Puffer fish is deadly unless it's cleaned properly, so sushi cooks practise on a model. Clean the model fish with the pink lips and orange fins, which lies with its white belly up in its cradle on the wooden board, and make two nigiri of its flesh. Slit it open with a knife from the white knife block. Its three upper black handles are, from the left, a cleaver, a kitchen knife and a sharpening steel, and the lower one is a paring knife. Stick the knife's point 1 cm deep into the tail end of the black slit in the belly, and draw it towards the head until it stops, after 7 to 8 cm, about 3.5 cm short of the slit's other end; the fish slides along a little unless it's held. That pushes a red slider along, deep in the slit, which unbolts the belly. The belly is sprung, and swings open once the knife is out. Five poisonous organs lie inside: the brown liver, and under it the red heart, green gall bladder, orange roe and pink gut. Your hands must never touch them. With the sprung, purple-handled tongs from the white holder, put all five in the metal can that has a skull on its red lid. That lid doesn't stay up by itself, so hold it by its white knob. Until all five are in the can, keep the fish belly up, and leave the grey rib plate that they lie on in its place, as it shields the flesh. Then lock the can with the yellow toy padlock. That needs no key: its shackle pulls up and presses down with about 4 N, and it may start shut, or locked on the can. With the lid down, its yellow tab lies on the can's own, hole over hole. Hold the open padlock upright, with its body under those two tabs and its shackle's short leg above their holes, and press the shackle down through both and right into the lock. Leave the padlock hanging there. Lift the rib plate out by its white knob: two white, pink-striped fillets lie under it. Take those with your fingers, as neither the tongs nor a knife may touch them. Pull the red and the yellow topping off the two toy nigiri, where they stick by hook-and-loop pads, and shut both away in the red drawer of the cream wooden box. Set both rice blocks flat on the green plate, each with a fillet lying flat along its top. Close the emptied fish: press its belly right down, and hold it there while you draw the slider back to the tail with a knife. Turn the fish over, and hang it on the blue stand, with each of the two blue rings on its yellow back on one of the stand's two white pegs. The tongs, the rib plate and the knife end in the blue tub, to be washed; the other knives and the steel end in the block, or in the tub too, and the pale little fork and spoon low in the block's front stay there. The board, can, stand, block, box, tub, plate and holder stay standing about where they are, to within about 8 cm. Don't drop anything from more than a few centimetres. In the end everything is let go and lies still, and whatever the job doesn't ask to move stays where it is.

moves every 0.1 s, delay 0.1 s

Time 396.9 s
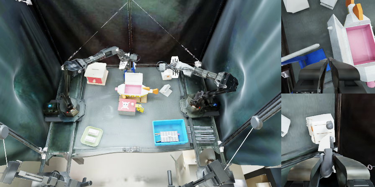C558 R564782484501583556499556417013 L485795487544589488525501597000

R486485484491516507490 L499503472498501493500
R484490487489518507490 L499497464498501490500
R482492487489518507490 L500497459497501490500
R482492487489518507490 L500497457497501488500
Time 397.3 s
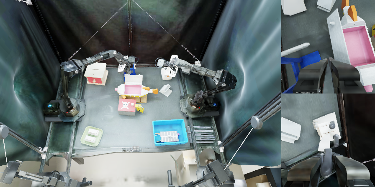C558 R560778479505589545476545414013 L484796479552584486524501597000

R482492487489519507490 L498496458497500487500
R482493487489519507490 L494499460497499485500
R482492488489518508490 L491499461497497484500
R483492489489519508490 L488502464496496484500
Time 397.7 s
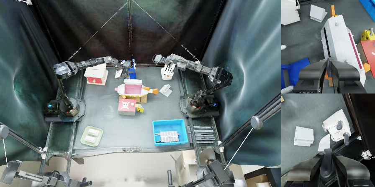C558 R554777475507595532453531417013 L482796468567573485523500597000

R484492489489519507490 L488503466496495484500
R484492489489520507490 L489507469496495488500
R483492489489519508490 L491510470496496491500
R483492489488519508490 L492512473497496492500
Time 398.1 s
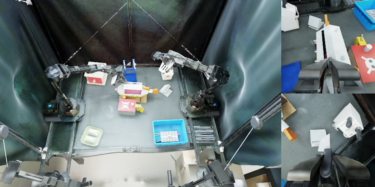C558 R549775470505598518432516428013 L478797459579560487517499598000

R483491490489519508490 L493514474497496493500
R483492489489519508490 L495510481497497496500
R483491489489519508490 L497506488497499499500
R483491489489519508490 L498502494
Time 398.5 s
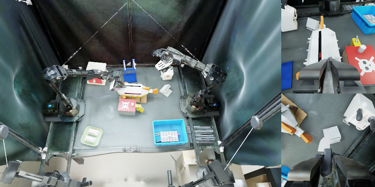C558 R544773466499600504416501445013 L477800454583555489513500599000

R483492489489519508490 L498502495
R483491489489519508490 L498502495
R483491489489519508490 L499502495
R483490489489519508490 L498502495
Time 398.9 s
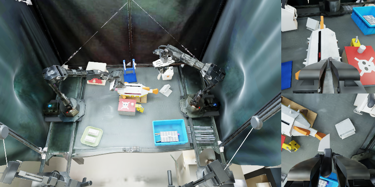C558 R538771462490599492406488468013 L477800454583555489513500599000

R483490490489519508490 L498503495
R482490490489518509490 L498503495
R482491490489518509490 L498503495
R479493490489519509490 L498502495
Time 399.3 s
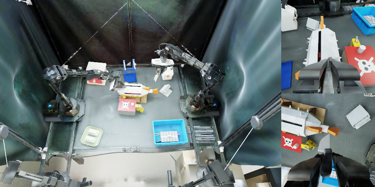C558 R533769459479596483403477494013 L477800454583555489513500599000

R478496489490518508490 L499502495
R485498491493512506490 L499502496
R487502494496505503490 L499502495
R489504495498502502490 L499502495
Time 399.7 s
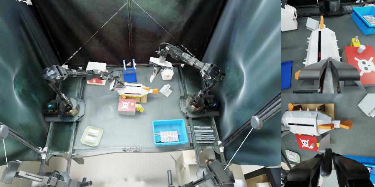C558 R527769457469593480405471513013 L477800453583555489513500599000

R488506495 L499502496
R490506495 L499502496
R491506495 L499502496
R493504495498500500490 L499502496
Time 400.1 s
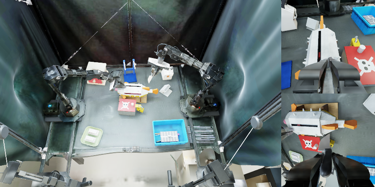C558 R524770457468592480406470514013 L477800453583555489513500599000

R493504495 L499502496
R493503496 L499501496
R493502495 L499501497
R493501495 L500500497
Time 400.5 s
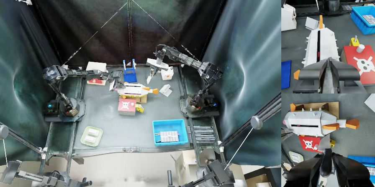C558 R522772456468592479405471516013 L476800453583555488514501599000

R495500496
R496499497
R497497497 L500501497
R497499496
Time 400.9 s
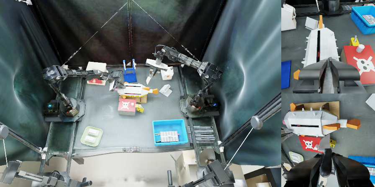C558 R521773456468592478405471516013 L476801452583555488514501599000

R498498497
R498498496
R498497497
R498497497
R498498497
R498498497
R498498497
R498498497
R498498497
R498497497
R498498497
R498498497
R497498497
R498498497
R498497497
R498498497
R499499499
R499498499
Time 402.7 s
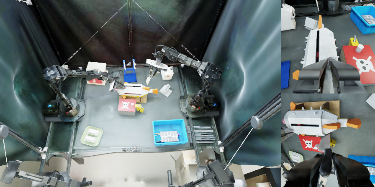C558 R521773456468592478405471515013 L476800452583555488514501599000

R499499499
R499499499
R499499499
R499498499 L500502502
R499498499 L500506502
R499498499 L500508502
R499499499 L500510502
L499511502
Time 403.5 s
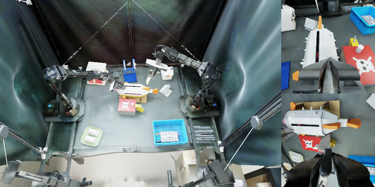C558 R521773456468592478405471515013 L477801452583554487514501599000

R499498500 L499512502
R499498499 L498512502
R499498499 L498512503
R499498499 L499511502
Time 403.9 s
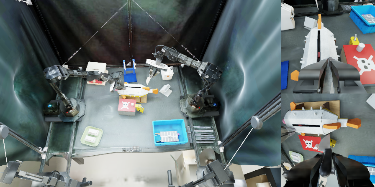C558 R521773456468592478405471516013 L477803452583554487515501599000

R499498499 L499512503
R499499499 L498513503
R499498498 L500500500500500500500
R499498499 L500500500
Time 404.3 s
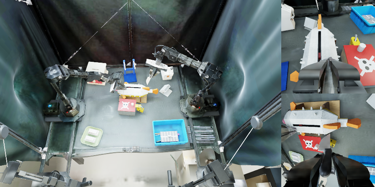C558 R521773456468592478405471515013 L478803452584553487515500599000

R499498499
R499498499 L499503502
R499498499 L499502501
R484497500 L499503501
R469498502 L499504501
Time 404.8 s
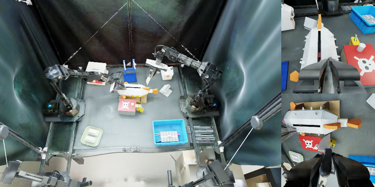C558 R520772456468592478405471516013 L477803452584553487515500599000

R460497501 L499506501
R457496501 L499508502
R457496503501499502490 L499507501
R458496503 L498508500
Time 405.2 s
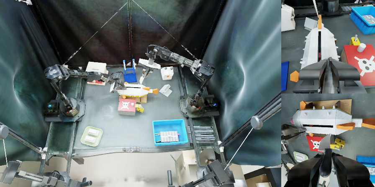C558 R505773457468592477405471515013 L478803452584552488514500599000

R458497503 L499508501
R460495502 L499507501
R473495501501498501490 L498507501
R478497500 L498508501
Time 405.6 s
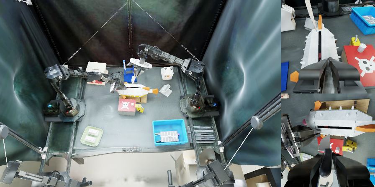C558 R491773458468592477405471514013 L478803452584552488514500599000

R479498502 L498507501
R480498501 L498508500
R486500500 L498507501
R490502500 L498507500
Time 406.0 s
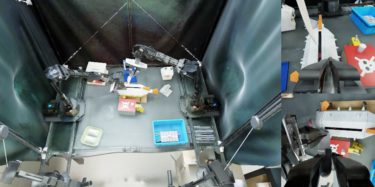C558 R486775459469592477405471514013 L478803452584552488514500599000

R492503499 L498507501
R495499500 L498507501
R497498499 L498507502
R497499499 L499507500
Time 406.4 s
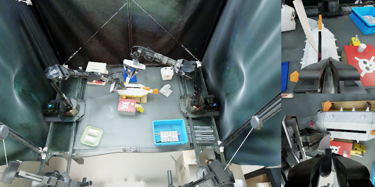C558 R484777459469592477405471514013 L478803452584552488514500599000

R498500499 L499507501
R499502499 L499507500
R499503498 L498507501
R499503499 L499507499
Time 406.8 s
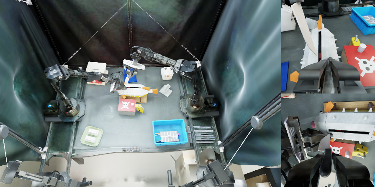C558 R482778459467592478406470514013 L478803452584552488514500599000

R501502498 L499506500
R502500497 L499507500
R502499498 L498507500
R502499498 L499506501
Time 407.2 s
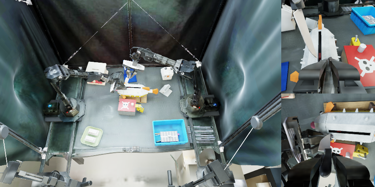C558 R482779459468592478406470514013 L478803452584552488514500599000

R502498498 L499507501
R502498498 L498507501
R502498498 L498507500
R502498497 L499507500
R501499498 L499506500
R502497500 L499506500
R502498500 L499506500
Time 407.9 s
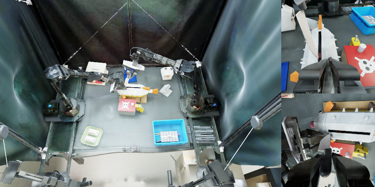C558 R482780459468592477405471514013 L478803452585552488514500599000

R501497500 L499506500
R501497500 L499506500
R502498500 L499506501
R501496501 L499507501
R501497500 L498507500
R502497501 L498507501
R501497500 L499507500
R501497500 L499507500
R501497500 L498507500
R501497500 L498507500
R501496500 L499506501
R501497500 L499506501
R501496500 L499506500
R501496500 L498507500
R501499500 L498507501
R501502500 L499506500
R501502499 L499506500
R501502500 L499506500
R501502500 L498507501
R501502499 L499506500
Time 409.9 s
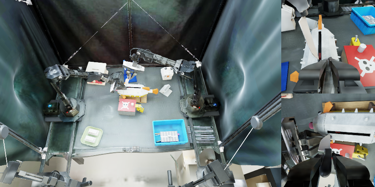C558 R482782459468592477405471514013 L478803452585552488514500599000

R501503499 L499507500
R501502500 L498507500
R501501500 L499506500
R502502500 L499506500
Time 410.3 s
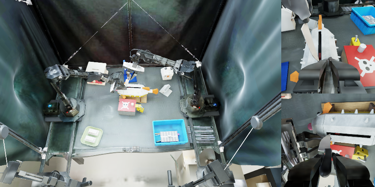C558 R482784459468592478405471514013 L478803452585552488514500599000

R501502500 L499506500
R501501500 L499507500
R501500500 L499506501
R501501500 L498507500
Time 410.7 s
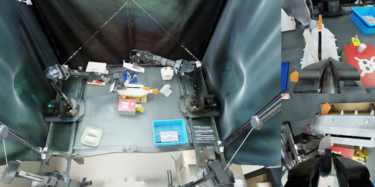C558 R482786459469592478405471514013 L478803452585552488514500599000

R501501500 L499506500
R501502500 L499506501
R501502500 L499506501
R501502500 L499506501
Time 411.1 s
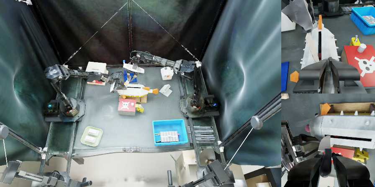C558 R482787458468592478405471514013 L478803452585552488514500599000

L498508501
R500500500 L498507500
R500500500 L498507500
L499506500
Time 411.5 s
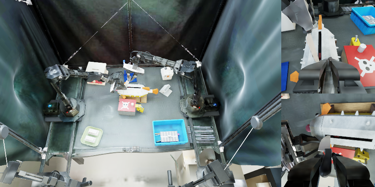C558 R482787458468592478406470514013 L478803452585552488514500599000

L499506500
R505499499 L499506500
R511498499 L499507500
R516499498 L499506500
R517498500 L498507500
R517498501 L499506500
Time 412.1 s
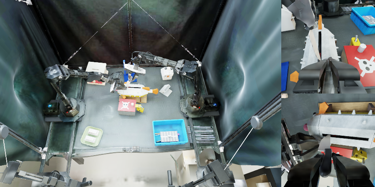C558 R485787458467592478406470513013 L478803452585552488514500599000

R517499502 L499506500
R518499502 L498507500
R517499501 L499506501
R517499501 L499506500
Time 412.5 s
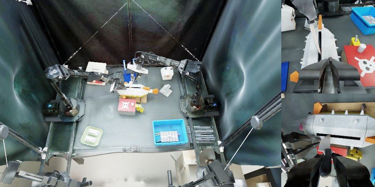C558 R490787457468592478406470513013 L478803452585552488514500599000

R517499501 L499506500
R517498501 L498507500
R517499502 L498507500
R516499501 L499506500
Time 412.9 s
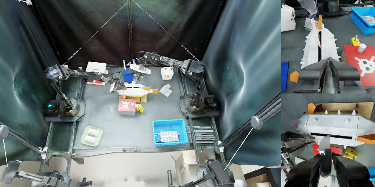C558 R495787457468592478406470513013 L478803452585552488514500599000

R514499501 L499506500
R512499502 L499506501
R509499502 L499506501
R508499502 L498507500
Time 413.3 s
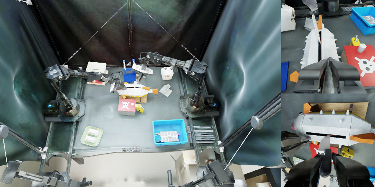C558 R498787457467592478406470513013 L478803452585552488514500599000

R509500501 L498507500
R509499502 L499506500
R509499501 L499506500
R509499502 L498506501
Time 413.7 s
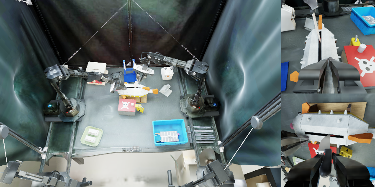C558 R499787457467592478406469513013 L478803452585552488514500599000

R508500501 L498507500
R507500502 L498507500
R506501502 L499506500
R506501502 L499507500
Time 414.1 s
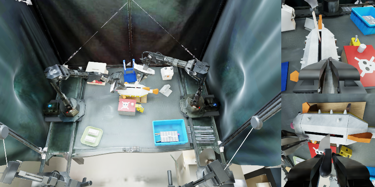C558 R500786457466592478406469513013 L478803452585552488514501599000

R506501502 L499507500
R506500502 L498506501
R506501502 L499506501
R506501502 L498506501
R506501502 L499506500
R506500502 L499506500
R506501502 L499507500
R506500502 L498506501
R506501502 L499506501
R504500502 L499506501
R505502501 L498506501
R504501502 L498506501
R504501502 L498507500
R503500502 L499506500
R503501503 L499506500
R503500502 L498507500
R503501501 L498506501
R503501502 L499506500
R503501502 L499506500
R503501502 L498507500
R503501501 L498507501
R502488503 L498506501
R500474504 L499506500
R507466496 L498507500
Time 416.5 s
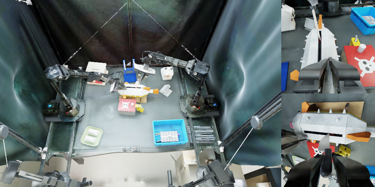C558 R502783456470592477405472513013 L478803452585552488514501599000

R513466489 L499507501
R513470487501501503490 L498507501
R516477480501499503490 L499506500
R521485474501498502490 L498507500
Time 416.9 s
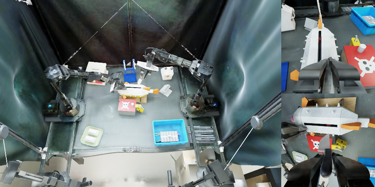C558 R509774451468592477405470512013 L478803452585552488514501599000

R525487470502497501490 L498507500
R517491478 L498506501
R515496477504493502490 L496498500
R517501472506488502490 L494489500
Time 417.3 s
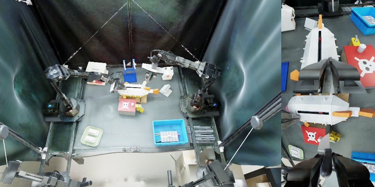C558 R515771444468592479405469508013 L477803452584552487514501599000

R514501474506488503490 L494487500
R511503474508486504490 L485482498501499503540
R511507475509483504490 L475479495501497505540
R509508475510482504490 L466485492502496509530
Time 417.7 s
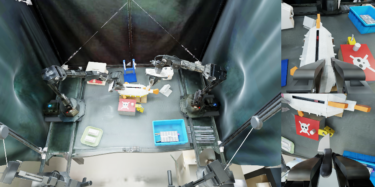C558 R521772435469593482407466488013 L472799450582556487513503599030

R508508477509484503490 L461494491503495512510
R506507481508486503490 L463499489503496512500
R506507480507486503490 L463501486503497512500
R506507480507486504490 L462502486503497513500
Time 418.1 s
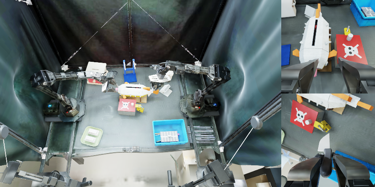C558 R526774426468594485413465466013 L457797446572569494505504600040

R505507480507486503490 L463502487503497513500
R505507480507486503490 L463502487503497513500
R505507480508486503490 L462502487502497513500
R506507481508487503490 L463502488502497513500
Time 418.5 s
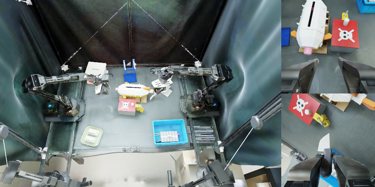C558 R529776421468594488420466451013 L445797441562579498499503600040

R506507480507486503490 L463503488502497514500
R505507480507486503490 L462502488502496514500
R505507480507486503490 L464502488502496513500
R507508476509484504490 L478502493502498509500
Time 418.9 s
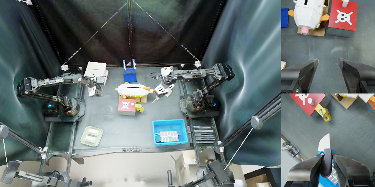C558 R532777414467594491430469436013 L432797436549587502493502600040

R509509473510481504490 L491501499502500504500
R510509470511479504490 L499501502
R510510469511480504490 L500502502
R510510470511480504490 L501502503
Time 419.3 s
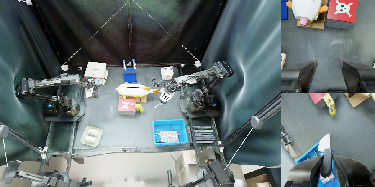C558 R537780405464593495449476418013 L429797435546589503493501600040

R511509469511480504490 L501501503
R511509469511480505490 L502501503
R511511469511480505490 L502500503
R511513468511479504490 L502501503
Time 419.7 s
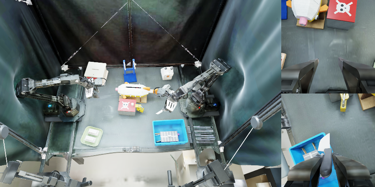C558 R542783394460592498475487404013 L429798435546589503493501600040

R510516468511479504490 L502500503
R509526471510482503490 L502501503
R508533474509484503490 L502501503
R505528481506490502490 L502500503
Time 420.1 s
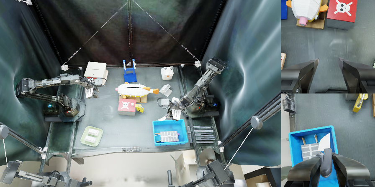C558 R546791386457590499496497400013 L429798435546589503493501600040

R501531487503494502490 L502501502
R499538492502497501490 L502501503
R499534495 L502501503
R499535495 L502501503
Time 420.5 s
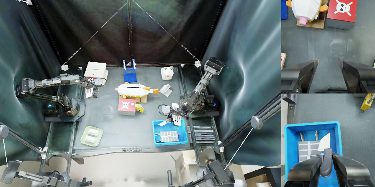C558 R547802384456590500499499400013 L429798435546589503494500600040

R500539495 L502501503
R501538496 L502501503
R502533496 L502500503
R508527496 L502501503
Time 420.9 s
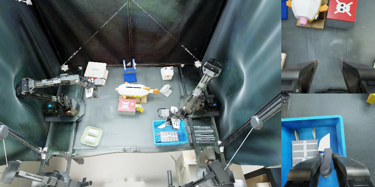C558 R547812384456590500499499400013 L429798435546589503494500600040

R514523495 L502502502
R517522495 L502501503
R517522496 L502501503
R512517497 L502501503
